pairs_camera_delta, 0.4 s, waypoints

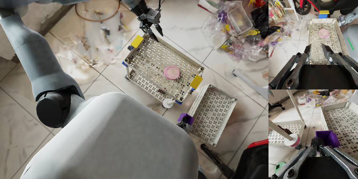R 334 179 1018, 37 -64 68, 85 52 3, 3. L 120 -247 728, 60 54 59, -59 80 -12, 36. Camera 1181, 0 -16 -99

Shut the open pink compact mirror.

R: position x=-2 y=+1 z=+12 rotation rx=-1.4 ry=+1.7 rz=-0.4 grip=-3 | L: position x=+0 y=+0 z=+0 rotation rx=+0.0 ry=+0.0 rz=+0.1 grip=+1
